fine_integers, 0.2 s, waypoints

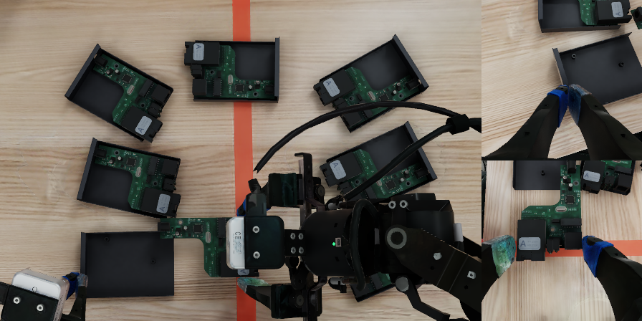R 176 -2 52, 0 68 -73, 100 1 1, 59. L 146 165 36, 69 -21 -70, -29 -96 -1, 0. Camera 152 -7 705, 17 1 -99, -1 -100 -1
17629,-198,5180,-17728,-17948,-7102,5864,14562,16547,3606,27637,-4181,11715,0

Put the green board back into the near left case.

16685,3177,5484,-17643,-17876,-7312,4112,14568,16543,3610,27632,-4182,11717,0
